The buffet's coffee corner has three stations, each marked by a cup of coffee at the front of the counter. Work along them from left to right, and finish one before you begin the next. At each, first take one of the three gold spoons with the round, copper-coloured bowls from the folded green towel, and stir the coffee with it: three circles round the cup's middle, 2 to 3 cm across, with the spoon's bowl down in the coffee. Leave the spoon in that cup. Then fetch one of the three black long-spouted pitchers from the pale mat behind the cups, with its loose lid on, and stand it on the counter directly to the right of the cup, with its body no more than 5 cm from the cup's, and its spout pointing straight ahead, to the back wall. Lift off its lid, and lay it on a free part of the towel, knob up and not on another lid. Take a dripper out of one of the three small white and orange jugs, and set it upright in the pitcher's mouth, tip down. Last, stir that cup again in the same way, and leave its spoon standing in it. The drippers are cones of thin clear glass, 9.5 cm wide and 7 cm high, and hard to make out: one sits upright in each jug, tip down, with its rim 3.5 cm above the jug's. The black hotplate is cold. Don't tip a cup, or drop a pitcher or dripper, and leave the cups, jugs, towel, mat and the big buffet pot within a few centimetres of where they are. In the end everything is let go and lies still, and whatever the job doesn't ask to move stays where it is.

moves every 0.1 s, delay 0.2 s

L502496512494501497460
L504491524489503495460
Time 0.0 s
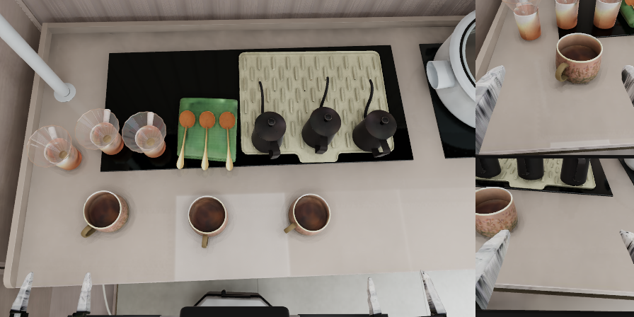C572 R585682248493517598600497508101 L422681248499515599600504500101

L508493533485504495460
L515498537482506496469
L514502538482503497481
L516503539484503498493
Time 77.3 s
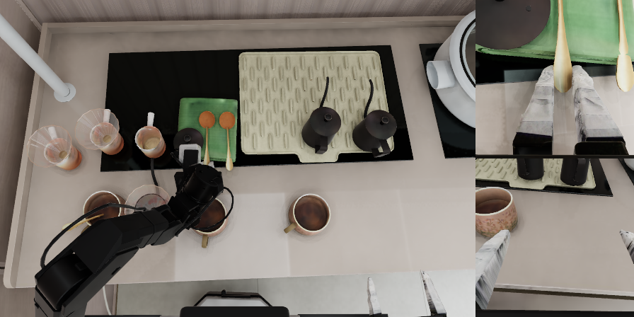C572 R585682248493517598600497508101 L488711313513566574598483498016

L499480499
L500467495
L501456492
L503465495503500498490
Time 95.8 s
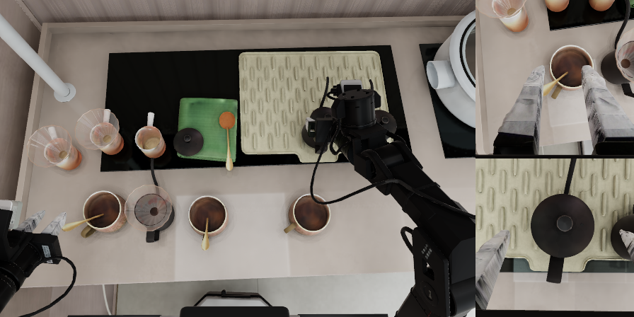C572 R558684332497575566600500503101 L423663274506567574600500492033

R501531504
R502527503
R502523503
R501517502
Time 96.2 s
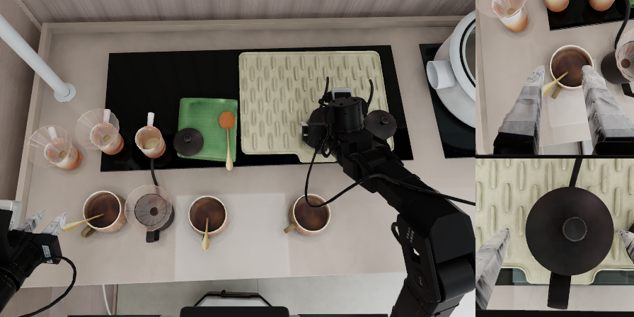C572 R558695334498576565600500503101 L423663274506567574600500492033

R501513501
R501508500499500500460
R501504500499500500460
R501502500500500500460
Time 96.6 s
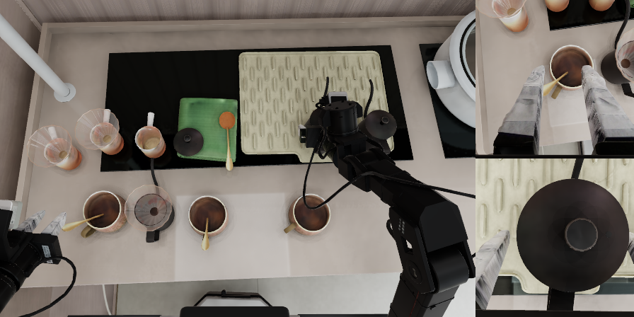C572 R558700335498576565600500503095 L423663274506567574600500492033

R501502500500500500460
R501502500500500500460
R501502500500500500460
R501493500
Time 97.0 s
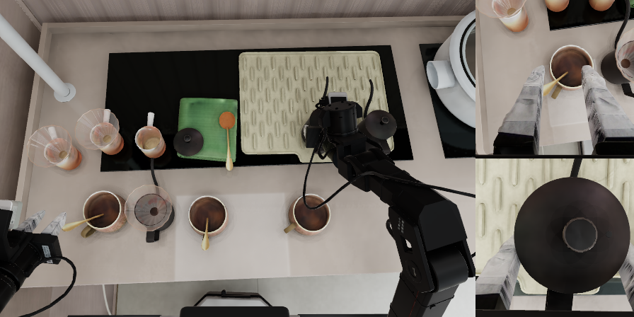C572 R558701335498576565600500503075 L423663274506567574600500492033

R501484500
R500472500
R500462502
R499465505504500501490
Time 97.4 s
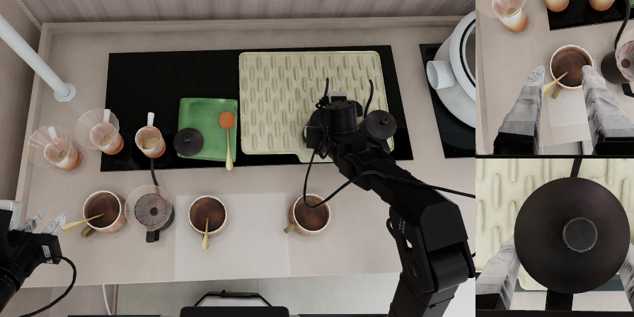C572 R558700334499578562600499503075 L423663274506567574600500492033

R498476506505500502490
R499489502
R499493501
R499493502
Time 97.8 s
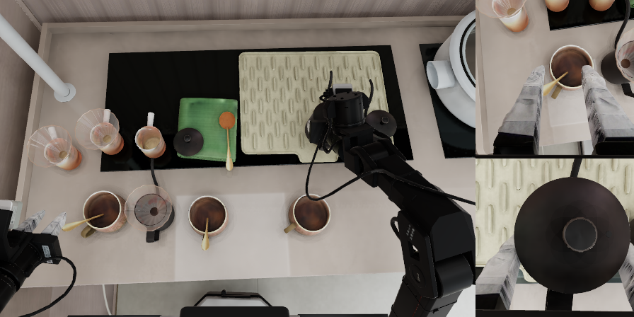C572 R558693334499578563600499503075 L423663274506567574600500492033

R499493502
R499493502
R499494502
R500495501
R500498500
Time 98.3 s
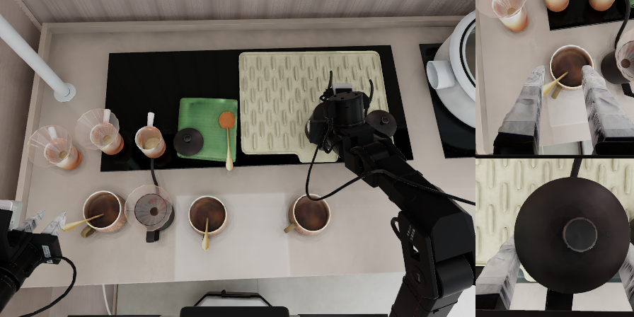C572 R558692334498578563600500503075 L423663274506567574600500492033

hold
hold
hold
R490497495
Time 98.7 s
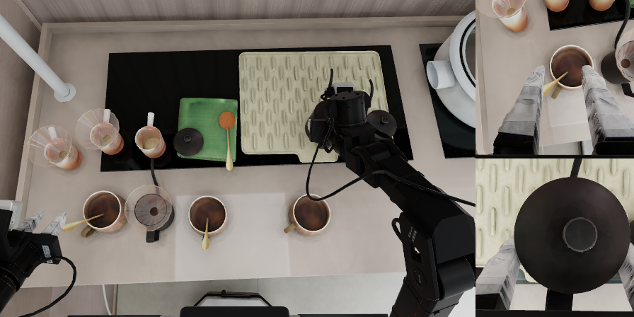C572 R558691335498577564600500503075 L423663274506567574600500492033

R479494490500498500490
R469494486500497500490
R467496485500497500490
R467500484
R467502484500497500490
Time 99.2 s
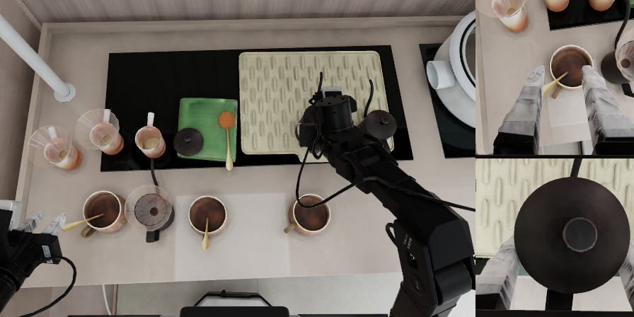C572 R550690331497577564600500505075 L423663274506567574600500492033

R469503481500497499490
R472505478499497499490
R474504474499497500490
R477502473500497500490
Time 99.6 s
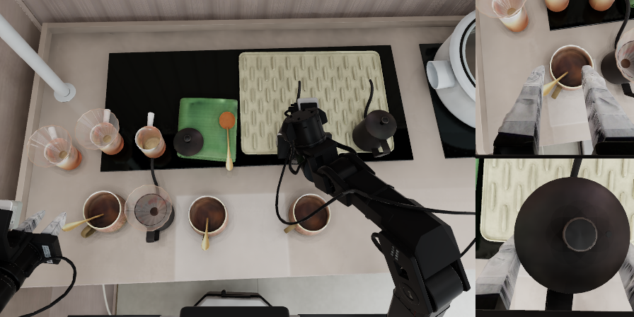C572 R538690324495577564600500508075 L423663274506567574600500492033

R480502471
R481502470500498499490
R483503467500497499490
R484503466500497500490
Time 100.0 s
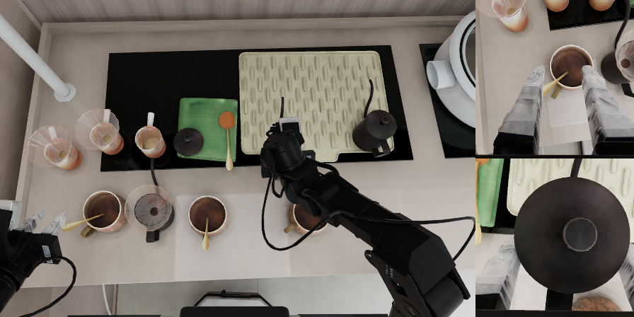C572 R530691314493577564599500511075 L423663274506567574600500492033

R487503466500497500490
R488503466500497499490
R489504466500497499490
R489505466499497499490
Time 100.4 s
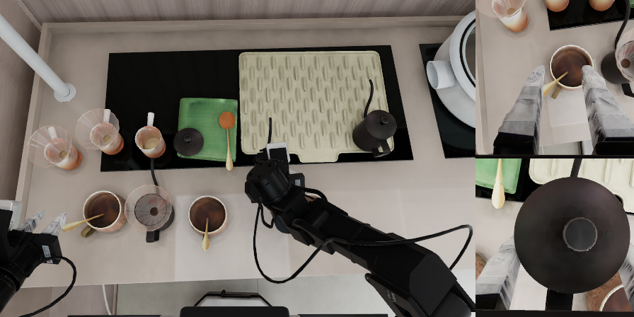C572 R524692302491577563599500514075 L423663274506567574600500492033

R490508466499497499490
R491509469
R494507479
R496510487500498499490
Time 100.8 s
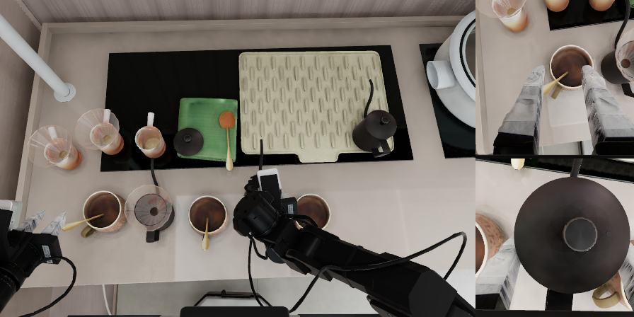C572 R520694289489577563599500517075 L423663274506567574600500492033

R498514491
R499516491
R499515492
R500510495
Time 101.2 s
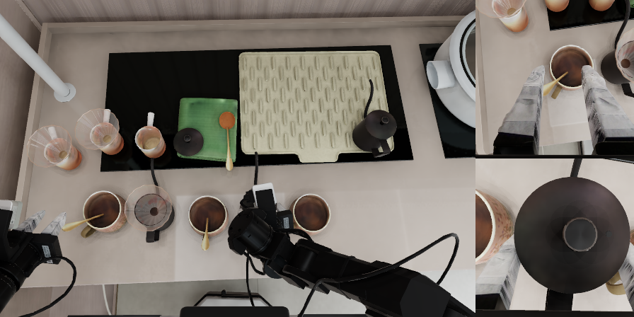C572 R518697284487577563598501519075 L423663274506567574600500492033

R501509497
R501510499
R501512499
R501512499
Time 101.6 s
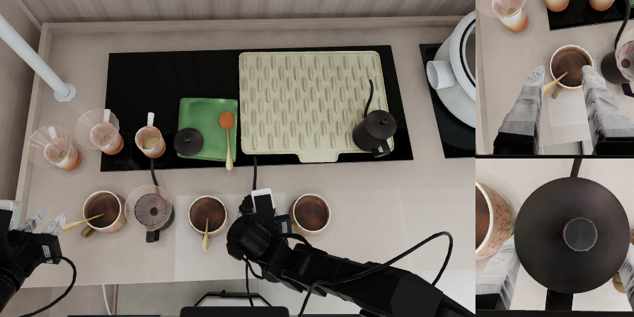C572 R518700283487577563598501519075 L423663274506567574600500492033

R502511499
R502509499
R502507499
R501504500
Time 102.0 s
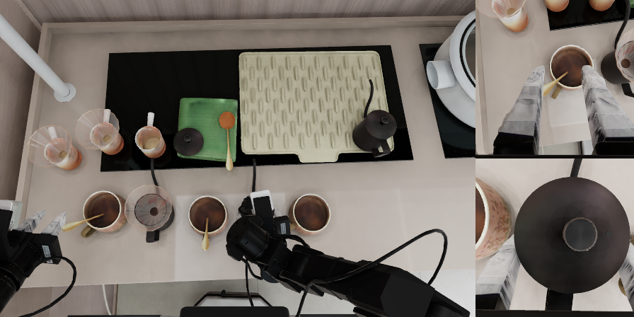C572 R518703282487577563598501519075 L423663274506567574600500492033

R502504500
R502504499
R501504499
R501503499
R501502500
hold
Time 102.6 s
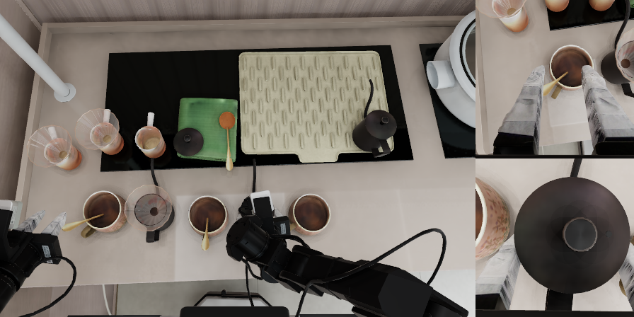C572 R518703282487577563598501519075 L423663274506567574600500492033

hold
R500501500500499500522
R500501500500499500522
R501501499500500500518
hold
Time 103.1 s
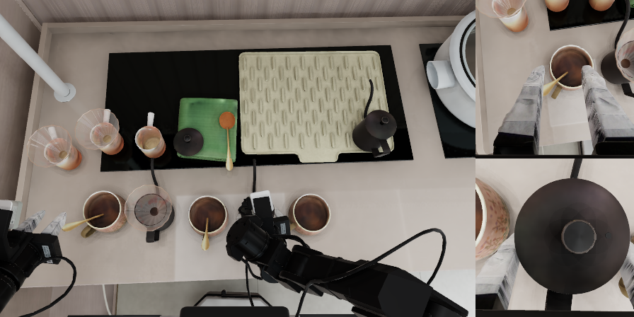C572 R517703283487576563598501519084 L423663274506567574600500492033

hold
hold
hold
R500493500506499501500
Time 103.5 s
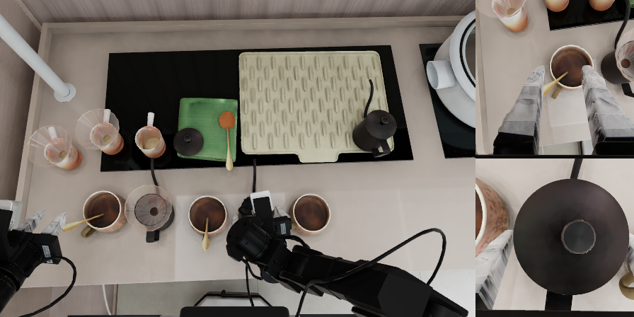C572 R518703282487577563598501519094 L423663274506567574600500492033

R500486501513497503500
R499482499515496504500
R500481498515497504500
R500482498516497504500
R500483498516497504500
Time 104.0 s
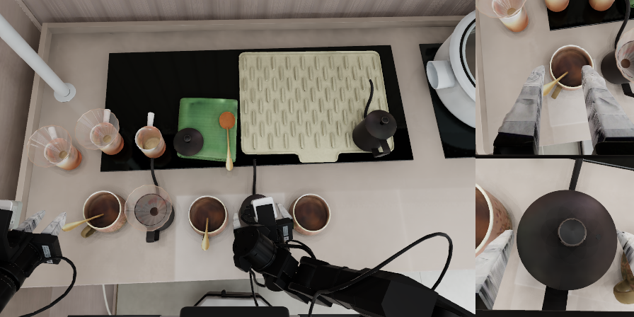C572 R518699283483565574598500522094 L423663274506567574600500492033

R500484498514497504500
R500485498513497504500
R501491499508498502500
R501498498
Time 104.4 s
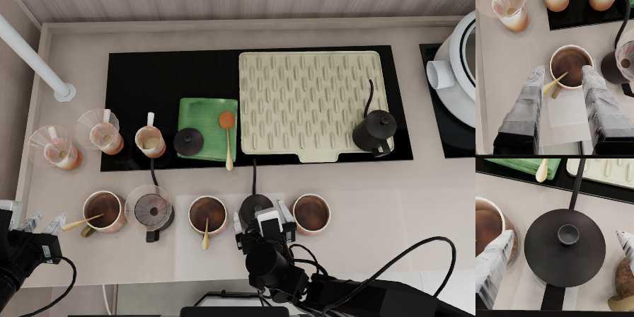C572 R517692283477547585597500526094 L423663274506567574600500492033

hold
hold
hold
R499500499500500500460
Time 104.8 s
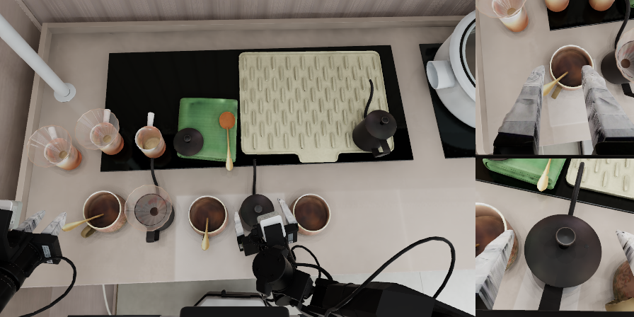C572 R518691283475543587596500527094 L423663274506567574600500492033

R499501498500500500460
R499501499500500501460
R499501499500500500460
R500500500500500500460
